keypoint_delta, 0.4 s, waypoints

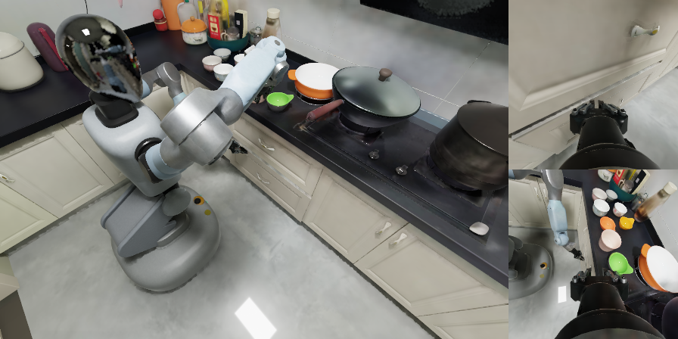R 32 556 790, -4 85 52, 78 -30 55, 34. L -38 1061 955, 77 62 14, 19 -1 -98, 13. Camera 1334, 1 79 61, 100 -1 0

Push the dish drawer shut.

R500500500500500500500500500 L517495523505495515498494522
